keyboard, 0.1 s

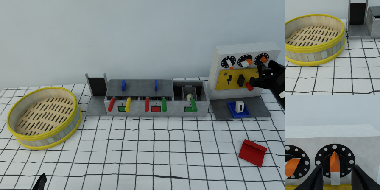R 348 390 504, -4 0 100, 100 -1 4, 28. L -274 399 170, 1 27 96, 100 2 -2, 100. Camera 564, -4 70 71, 100 5 0

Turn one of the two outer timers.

-
